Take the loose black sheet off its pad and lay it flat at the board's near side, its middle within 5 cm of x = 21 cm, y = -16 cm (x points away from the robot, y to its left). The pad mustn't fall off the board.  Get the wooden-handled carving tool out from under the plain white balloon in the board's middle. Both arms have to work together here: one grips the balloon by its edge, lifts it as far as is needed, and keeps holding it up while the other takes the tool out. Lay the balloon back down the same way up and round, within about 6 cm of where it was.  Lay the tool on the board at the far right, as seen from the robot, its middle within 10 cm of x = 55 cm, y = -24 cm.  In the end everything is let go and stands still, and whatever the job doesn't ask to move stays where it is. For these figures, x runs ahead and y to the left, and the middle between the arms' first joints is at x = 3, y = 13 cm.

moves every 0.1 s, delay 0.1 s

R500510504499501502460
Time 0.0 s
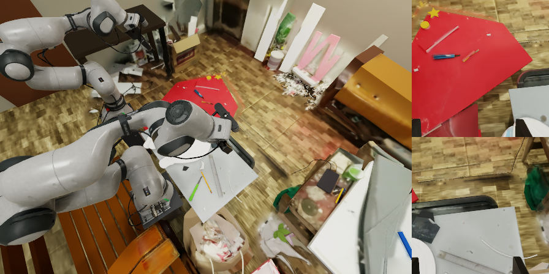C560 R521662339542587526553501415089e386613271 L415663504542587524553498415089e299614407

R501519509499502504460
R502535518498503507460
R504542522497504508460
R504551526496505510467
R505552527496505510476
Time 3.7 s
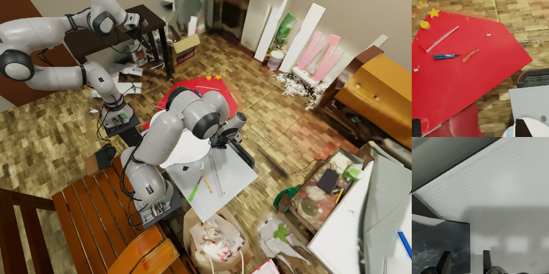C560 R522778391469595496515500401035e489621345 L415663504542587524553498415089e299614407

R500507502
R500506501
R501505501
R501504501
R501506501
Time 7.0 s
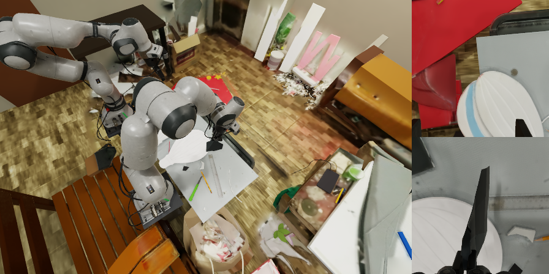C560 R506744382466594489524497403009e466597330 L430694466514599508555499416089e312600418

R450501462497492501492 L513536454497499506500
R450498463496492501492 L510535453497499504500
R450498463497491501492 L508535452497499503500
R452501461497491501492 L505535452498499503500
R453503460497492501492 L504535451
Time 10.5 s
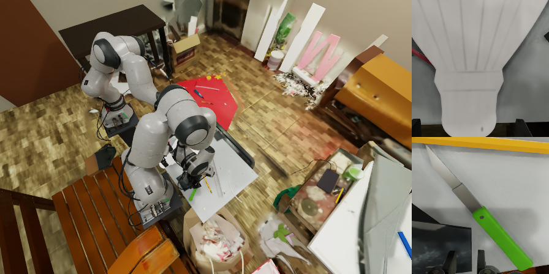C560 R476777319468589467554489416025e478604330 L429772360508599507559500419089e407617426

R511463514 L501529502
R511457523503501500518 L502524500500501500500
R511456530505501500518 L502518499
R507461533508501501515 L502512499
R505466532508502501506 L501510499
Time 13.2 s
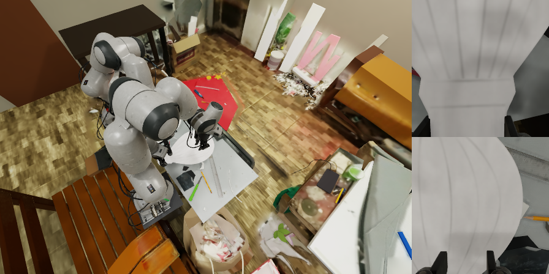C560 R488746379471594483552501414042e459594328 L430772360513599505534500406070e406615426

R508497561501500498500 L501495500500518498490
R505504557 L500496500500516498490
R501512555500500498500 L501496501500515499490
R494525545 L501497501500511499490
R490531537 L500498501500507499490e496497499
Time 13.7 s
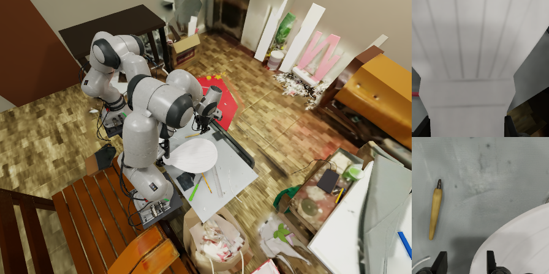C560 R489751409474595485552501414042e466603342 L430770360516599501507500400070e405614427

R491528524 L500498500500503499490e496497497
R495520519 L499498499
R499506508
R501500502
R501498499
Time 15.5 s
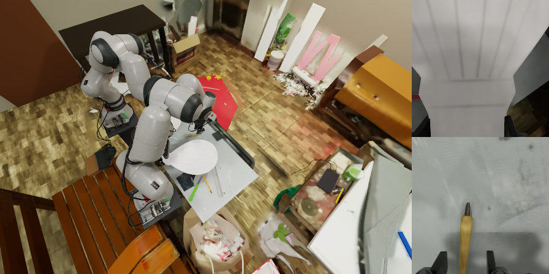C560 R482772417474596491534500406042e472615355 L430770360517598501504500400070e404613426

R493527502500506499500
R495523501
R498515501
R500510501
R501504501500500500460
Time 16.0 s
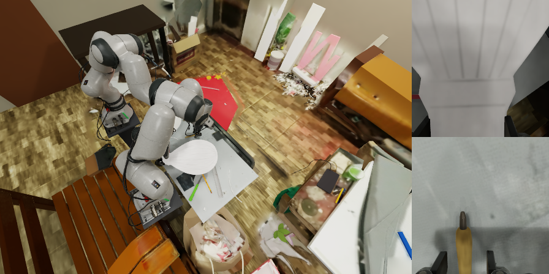C560 R479782417474596492529500404042e473621359 L430770360517598501504500400070e404613426

R501502501500500500460
R501502501500500500461
R500501501500500500470
R500501501500500500480
R500501501500500500486
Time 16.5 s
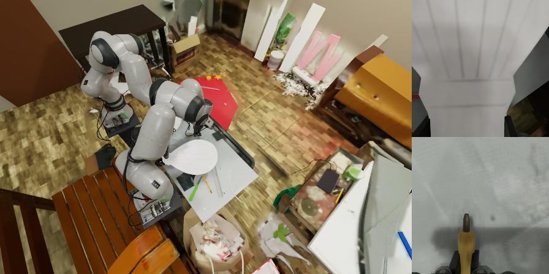C560 R479782417474596492529500404014e473621360 L430770360517598501504500400070e404613426

R501501500500500500486
R501501500500500500486
hold
R503491502
R507481504
R523473506
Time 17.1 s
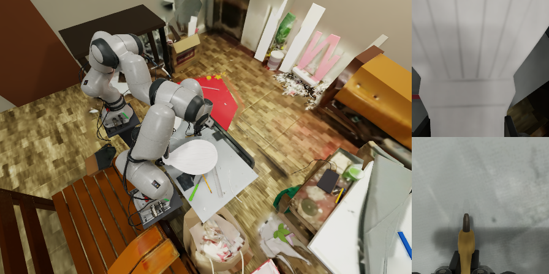C560 R481779418474596492529500404014e474621359 L430770360517598501504500400070e404613426

R536473506500498500490
R553487504500496501490
R559496503500495501490
R560501494500495500490
R557499484499496500490
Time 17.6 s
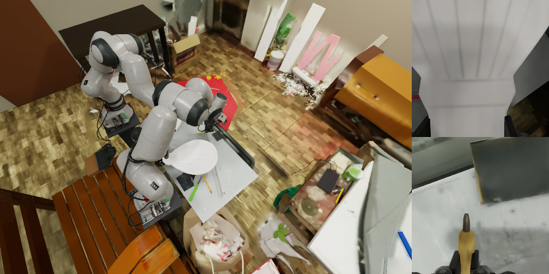C560 R507773419475596492535501406014e479621355 L430770360517598501504500400070e404613426

R547497466499496500490
R541497457500496500490
R534498448500497500490 L501501500500497500490
R531497447500497500490 L501501500500494501490
R530497447 L501502499500490501490
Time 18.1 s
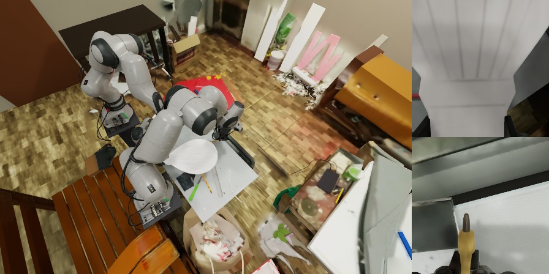C560 R529773397475596489540500409014e488622347 L430770360517599501509500400070e405614426

R530498447500497500490 L500503498500486501490
R529500446500497500490 L500504497500484501490
R529502447 L500504496499483502490
R526506454 L501504497499483502490
R522508460500499499490 L501505498500483502490
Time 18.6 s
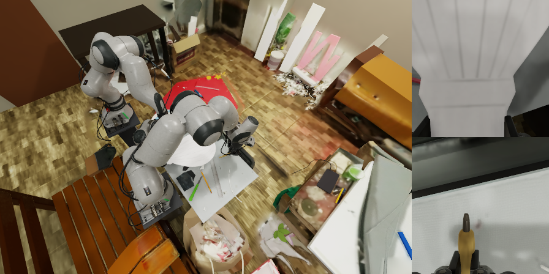C560 R545774369475596488543500410014e494621338 L430771359513599505538500407070e405615425

R512514478 L501505498500483501490
R505517490 L501504497500483501490
R501514499 L501512497499488501490
R502509500 L502521497499493502490
R501501500500500500522 L501527497498497502490
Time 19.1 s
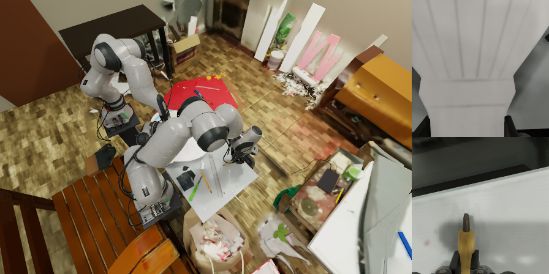C560 R549781363476596488544500410014e498625336 L430775359508599507560501420070e408618424

R500499500500500500522 L502526498498500502490
R500499500500500500522 L502516499
R500499500500500500514 L501510499e502506493
R500499500500500500505 L501504498499500500520
L501503498499500500520
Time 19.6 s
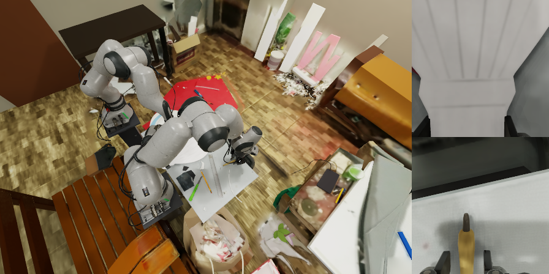C560 R549782363476596488544500410036e498625336 L431783358506600505560500420070e412625422

L501502500500500500520
L500502501500500500513
hold
hold
hold
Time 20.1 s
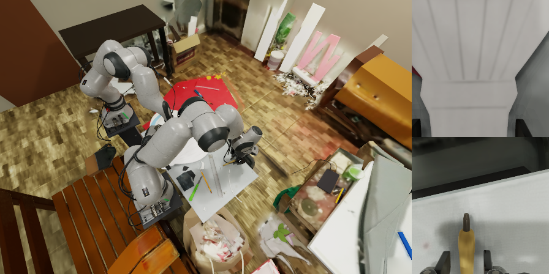C560 R549781363476596488544500410036e497624336 L431784358506600505560500420090e411623422

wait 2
R501492501 L501492500
R503485502 L501485500
R506474503 L499471502
R507469503 L496464506
R508466503 L493461511
R508466504 L491463515
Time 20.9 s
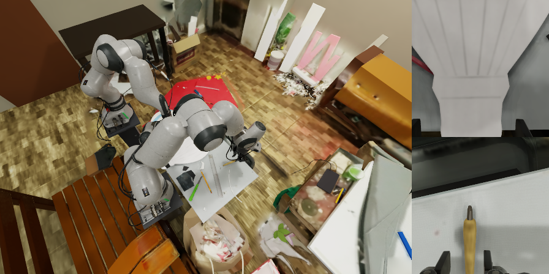C560 R552766364476596488544500410036e494618334 L430768360507600505560500420090e405615427

R507474503 L490471514
R505480502 L492478511
R502492501 L495490505
R501498500 L497497503
R500502500
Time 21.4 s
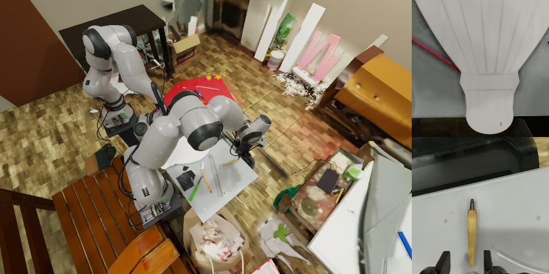C560 R554759365476596488544500410036e491614332 L428761363507600505560500420090e399607431

hold
hold
hold
hold
hold
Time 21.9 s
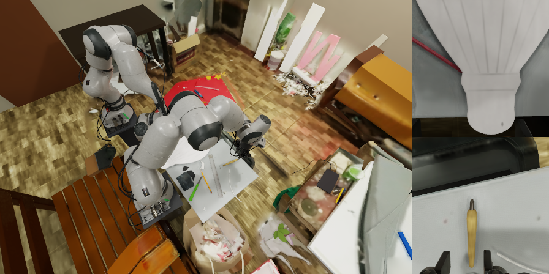C560 R554759365476596488544500410036e491615332 L428761364506600505560500420090e399607431

hold
hold
hold
hold
hold
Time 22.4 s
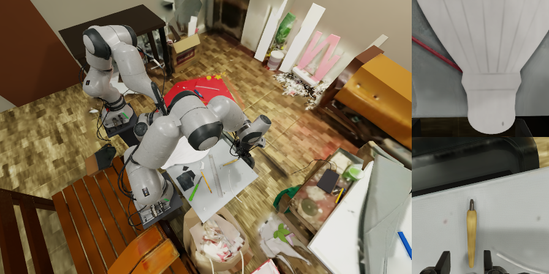C560 R554760365476596488544500410036e491615332 L428761364506600505560500420090e399607431

hold
hold
hold
hold
hold
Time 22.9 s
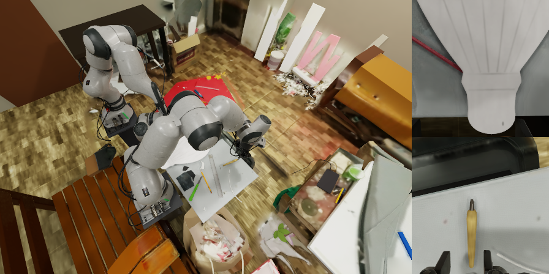C560 R554760365476596488544500410036e491615332 L428761364506600505560500420090e399607431

hold
hold
hold
hold
hold
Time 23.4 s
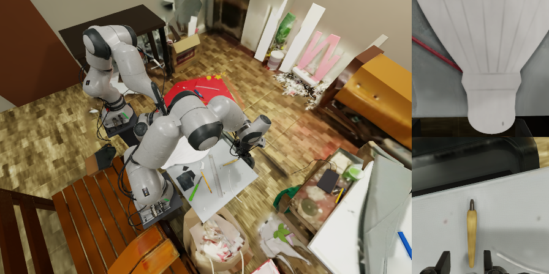C560 R554760365476596488544500410036e491615332 L428761364506600505560500420090e399607431

done
